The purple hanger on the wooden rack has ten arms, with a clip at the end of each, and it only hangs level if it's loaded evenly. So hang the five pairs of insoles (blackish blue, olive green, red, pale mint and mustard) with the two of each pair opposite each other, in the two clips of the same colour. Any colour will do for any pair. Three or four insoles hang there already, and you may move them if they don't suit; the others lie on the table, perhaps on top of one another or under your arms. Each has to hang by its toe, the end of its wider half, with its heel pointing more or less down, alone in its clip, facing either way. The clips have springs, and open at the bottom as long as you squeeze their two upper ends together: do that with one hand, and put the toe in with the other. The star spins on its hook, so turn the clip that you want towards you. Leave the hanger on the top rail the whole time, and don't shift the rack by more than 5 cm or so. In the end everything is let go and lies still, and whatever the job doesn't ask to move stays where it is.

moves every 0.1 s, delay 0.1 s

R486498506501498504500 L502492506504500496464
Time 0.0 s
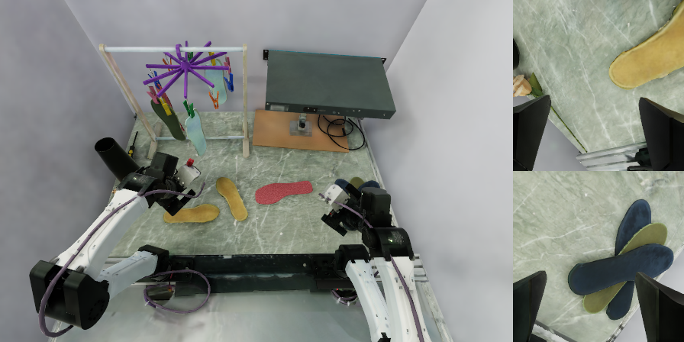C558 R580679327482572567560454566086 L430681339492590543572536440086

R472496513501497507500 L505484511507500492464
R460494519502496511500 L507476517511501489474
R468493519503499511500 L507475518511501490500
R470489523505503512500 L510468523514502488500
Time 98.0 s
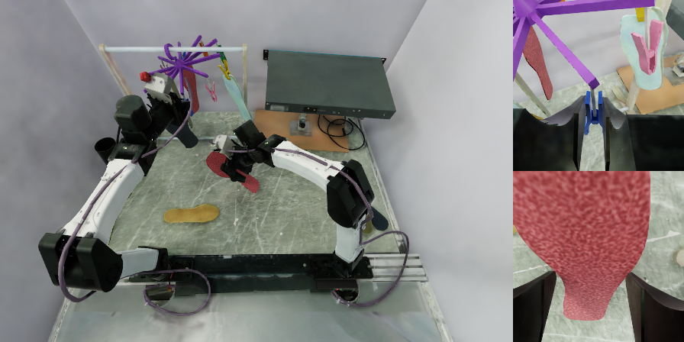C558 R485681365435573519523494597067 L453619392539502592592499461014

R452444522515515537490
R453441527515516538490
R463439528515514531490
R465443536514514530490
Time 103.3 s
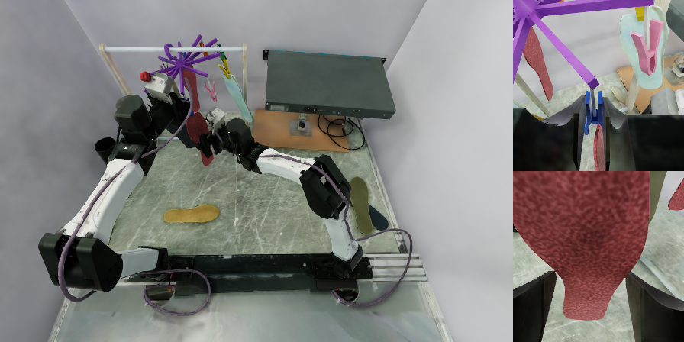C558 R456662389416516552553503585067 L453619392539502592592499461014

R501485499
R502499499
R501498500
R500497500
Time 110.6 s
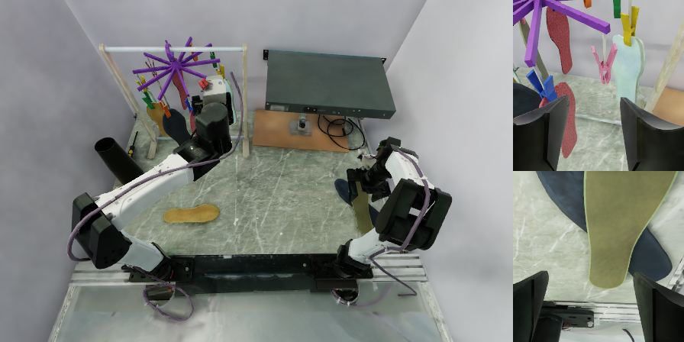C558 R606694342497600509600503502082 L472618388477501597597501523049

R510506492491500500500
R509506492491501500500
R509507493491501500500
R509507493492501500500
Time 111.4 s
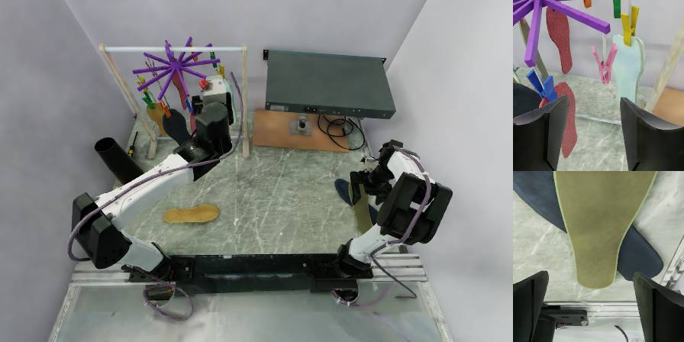C558 R610697341499600504600501499082 L472618388477501597597501523049

R500501494494499502500
R500501494493499502500
R499501493494500502500
R499501493495500502500
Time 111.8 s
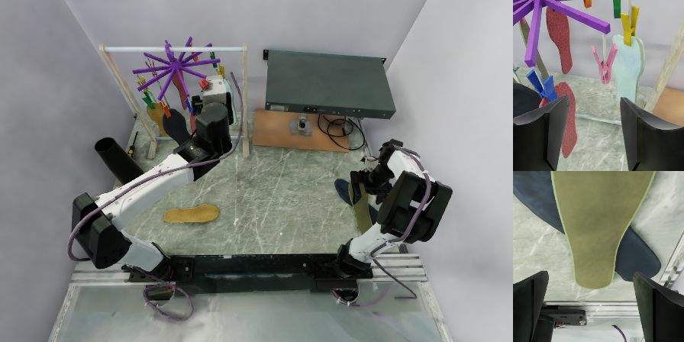C558 R611697341499600503600501499082 L472618388477501597597501523049

R498500493496500501500
R499499495
hold
hold
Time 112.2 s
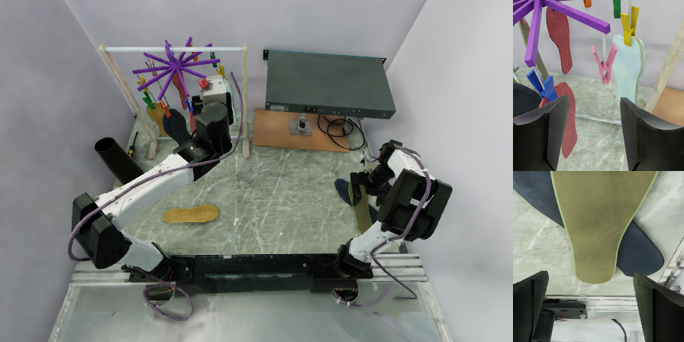C558 R610697339498600499600502499082 L472618388477501597597501523049

hold
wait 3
R500515502500501500500 L504503510500493500500
R502530503500503500500 L508506520500486500500
R502538504 L507507533500483500500
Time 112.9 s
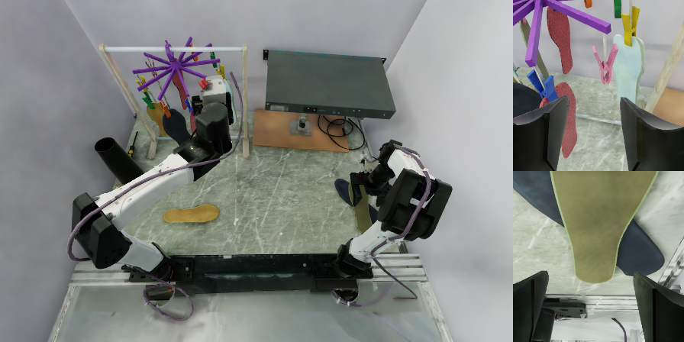C558 R611698340498600498600502499082 L472618389475501597597501525049

R500539501 L506509539500483500500
R500527500502502500500 L500506529500488500500
R501518502503502499500 L492498524501491499500
R501513502503502499500 L487493522502494498500
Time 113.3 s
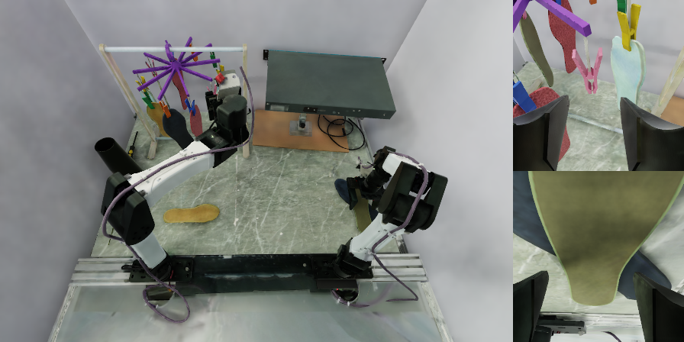C558 R611707340497600497600502499082 L476623398463502593593503537049

R500513500 L487492523502496498500
R498512497 L492498520
R498510495 L496502519
R498508495 L500503518
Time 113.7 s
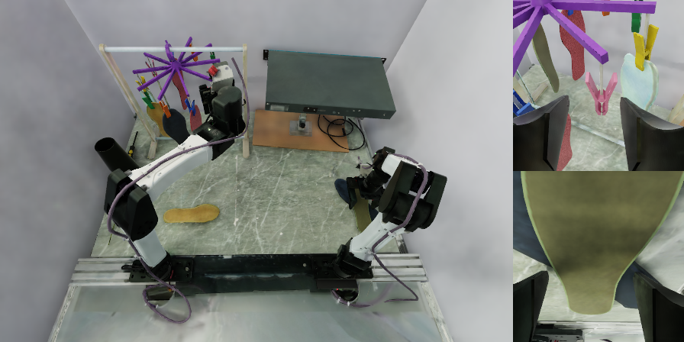C558 R611709341499600499600501499082 L471620402458501591591500542049

R498507495 L500502518
R498507495 L499502517
R498507495 L499502517
R498507495 L500502517
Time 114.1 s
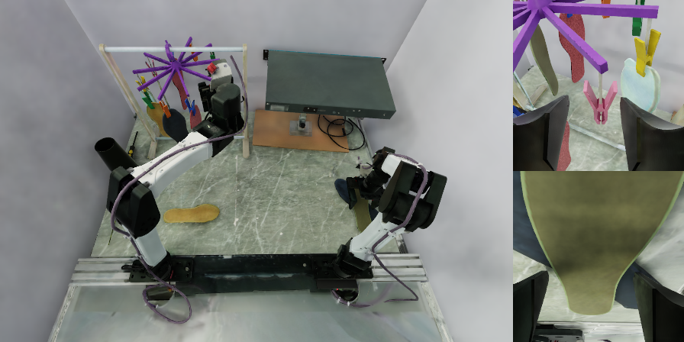C558 R611709341499600499600501499082 L470620405458501591591500542049

R498507495 L501502515
R498507495 L502503513
R498506495 L503503510
R498506495 L503503509
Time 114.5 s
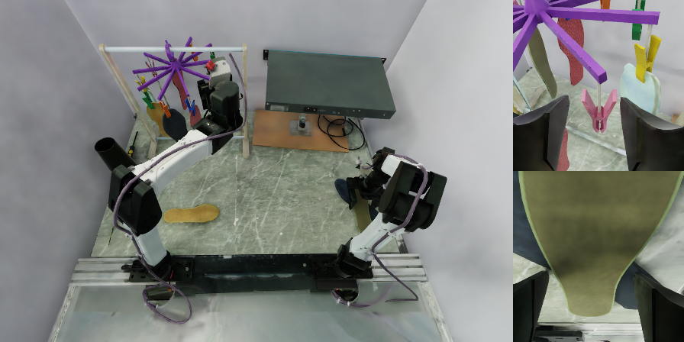C558 R612709341499600499600501499082 L469620407458501591591499542049

R498506495 L502503508
R498506495 L502504508
R498506495 L502504507
R498506495 L501504504
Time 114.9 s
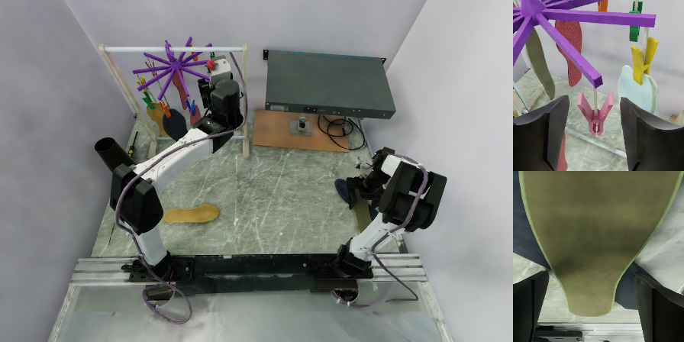C558 R612709341499600500600501499082 L469620409458501591591499542049

R498506495 L501502502
R498506495
R498506495
R498506495
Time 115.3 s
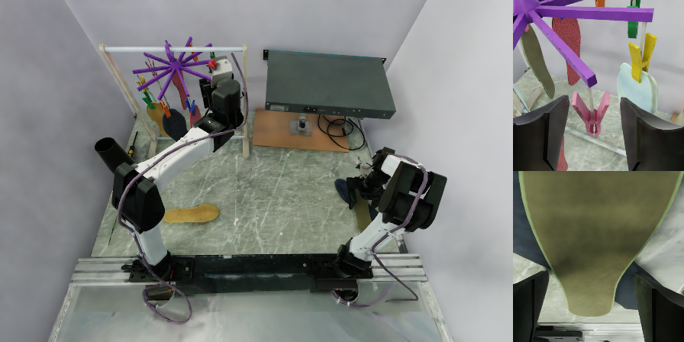C558 R612709341499600500600501499082 L470621409459502591591501541049

R498506495
R498506495
R498504495499502501460 L498500500500500500460
R498503495499502501460 L497499501500500500460
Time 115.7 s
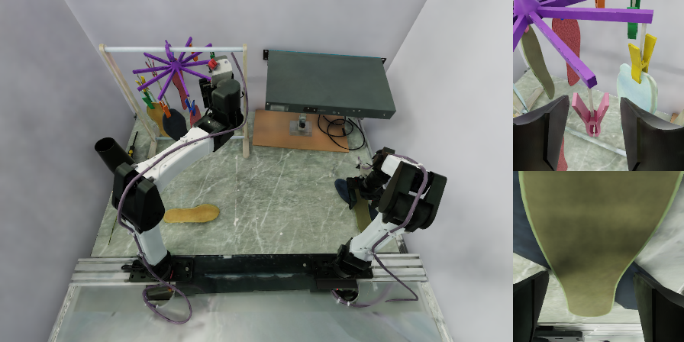C558 R612710341500600499600500499077 L470621409459502591591501541044

R495502495499502502460 L497500501500500500462
R497503497500502501460 L499500500500500500486
R497502497500502501460 L499499500500500500486
R497502497500502501460 L499500500500500500486
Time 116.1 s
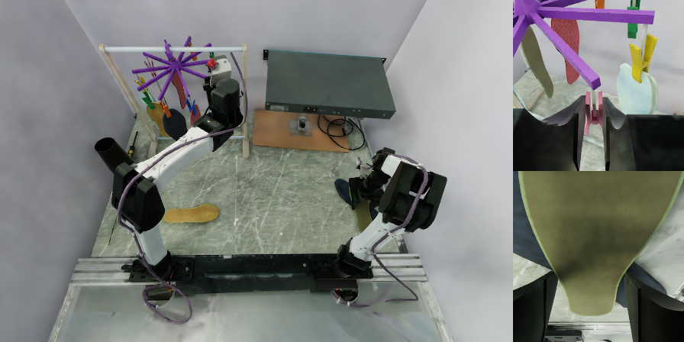C558 R612710341500600499600500499064 L469621410459502591591501541014

R488491498 L497500493500506500490
R479479500 L494500487500512500490
R474472501 L493500483500516500490
R467464503501499502490 L494496479501520500490
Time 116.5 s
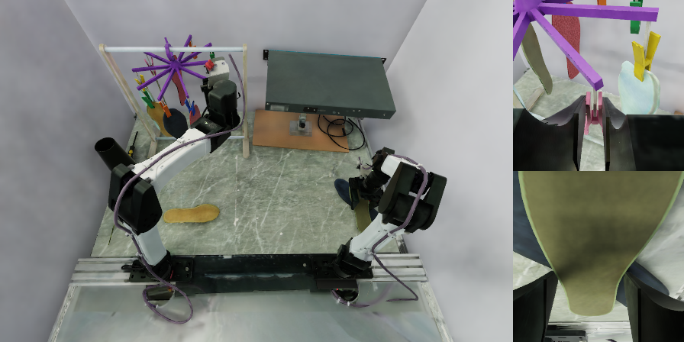C558 R610709341500600499600500497063 L468622409463503593593502537014

R464458506503498502490 L495495480502521499490
R466457509505499502490 L495496482502520499490
R462459511508498503490 L496495483502521499490
R458463511509497504490 L496495484502520499490
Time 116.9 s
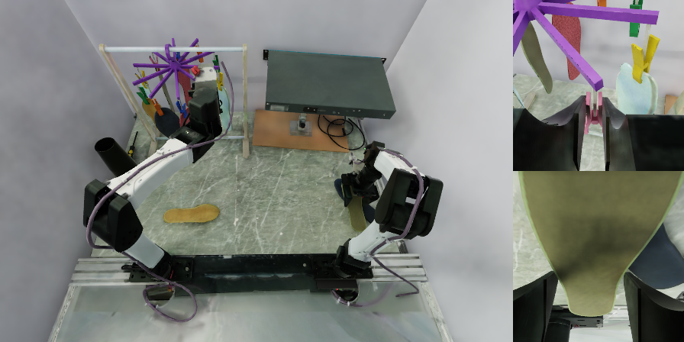C558 R602702341499600498600501499063 L465622404477504597597502523014

R454465510510495505490 L496495483502521499490
R466472508508496505490 L498496487502516499490
R465474509509496505490 L496497487502516499490
R463474510511496506490 L495497487502516499490
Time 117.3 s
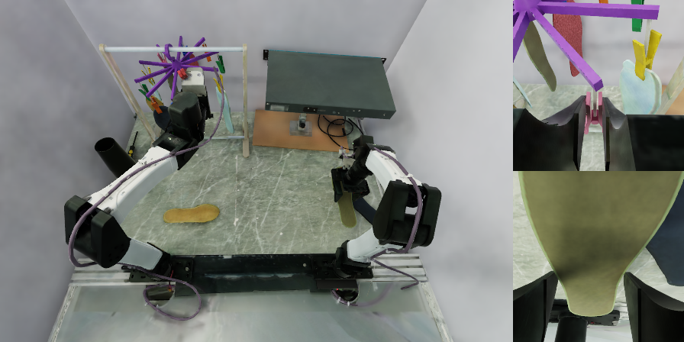C558 R589695343495600506600504505063 L462621400496504600600500504014

R455472512513494506490 L492498485502518500490
R461475511512494506490 L495497487502515500490
R462476511512495506490 L494498487502515500490
R461478513512495507490 L493497488502517500490
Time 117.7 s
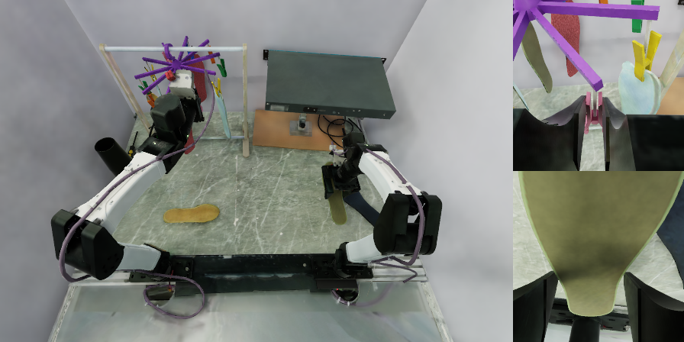C558 R579690345491599513599508511063 L458621397509504600600500491014

R454476515514494507490 L491498486502519500490
R461477514513494507490 L494498488502516500490
R461476514515495507490 L495498487502516500490
R460475516515495507490 L494498488502517500490
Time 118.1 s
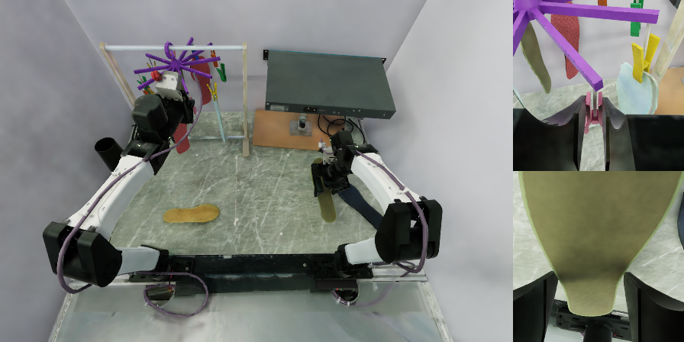C558 R568687346486597519598511518063 L454621395523504597597499477014

R453473517517494508490 L491498487502519500490
R460477514514494507490 L495499488502516500490
R461476516515495507490 L501499489503511500490
R459475517516495508490 L506499491503507500490
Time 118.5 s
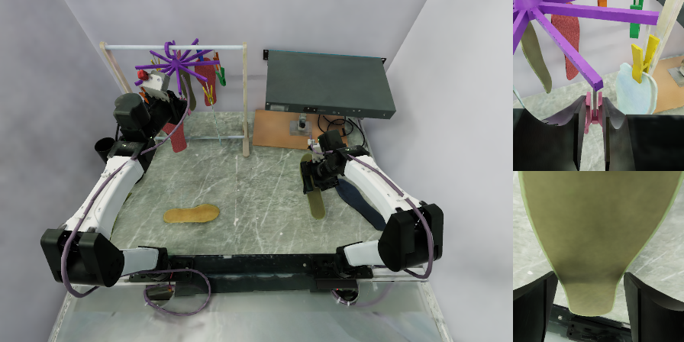C558 R558684348480594527596513525063 L450621394536504593593498464014

R450473518518493508490 L507499492503504500490
R460474517516495507490 L506499494503503500490
R460473519517496508490 L504499495503502501490
R459472521517496508490 L503499496
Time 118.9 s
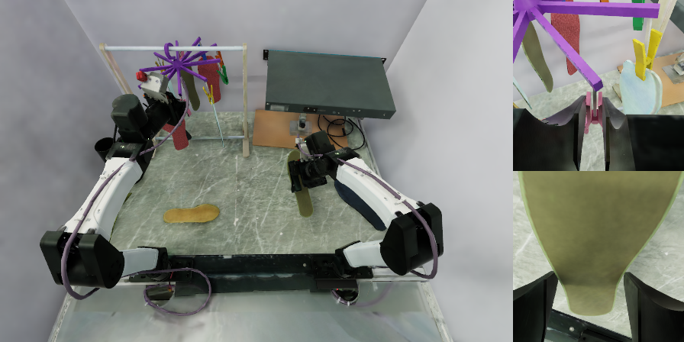C558 R547683349474591531593516533063 L450621393539504592592498461014

R451470522519494509490 L503498498
R457471519517494508490 L502498499
R456471521518495509490 L501498500
R455472524518495509490 L501497500
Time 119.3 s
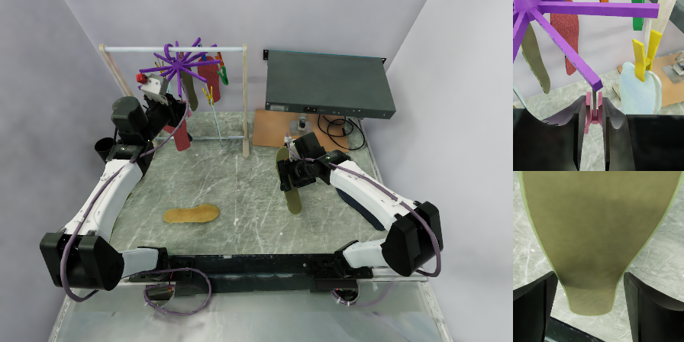C558 R536681351467586538590517540063 L450621392539503592592498461014

R447471524520494510490 L501497500
R455474522517495508490 L501497500
R454472523518495509490 L500497500
R451471524518495510490 L501498500
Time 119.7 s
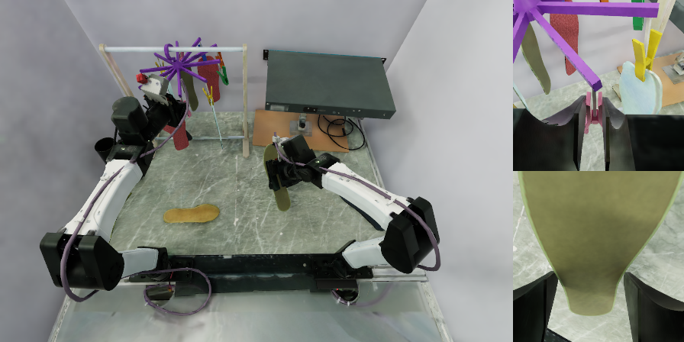C558 R525680353461581544587516547063 L450621392540502592592498460014

R443470525520494511490 L500498500
R451470522518495510490 L500498500
R451469522518495511490 L500498500
R449468523519495512490 L500498500
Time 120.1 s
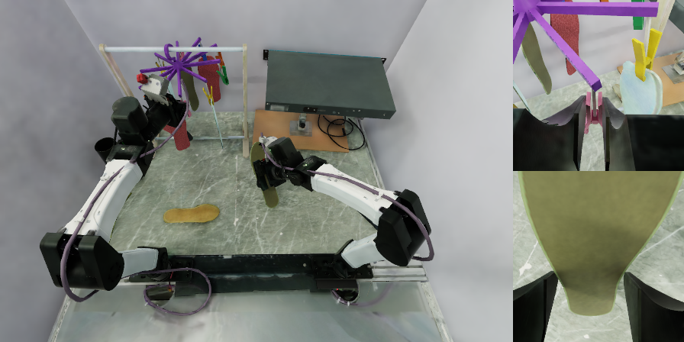C558 R514680355455575548583515554063 L450621392540502592592499460014

R442467524520493513490 L500498500
R450469520518494511490 L500498500
R449467520519494512490 L500498500
R447465521520494512490 L500498500
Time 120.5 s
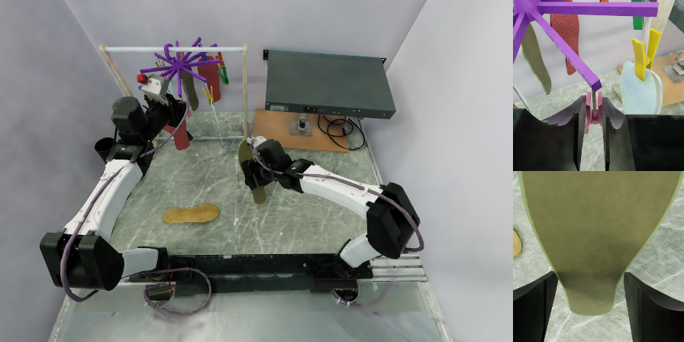C558 R503680358449569551579514560063 L450621392540502592592499460014

R439464522522492513490 L500498500
R448466519519493511490 L500498500
R448465519520493512490
R447463520520493512490
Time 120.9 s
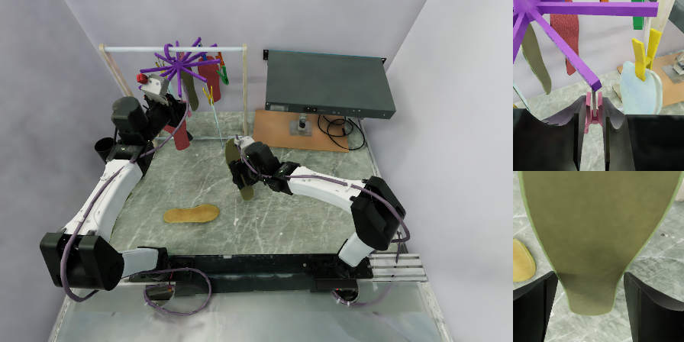C558 R492680360443562554575513565063 L450621392540502592592499460014

R439461521522491513490
R449463517519492512490 L500498500
R450463518520492512490
R450462522521492513490
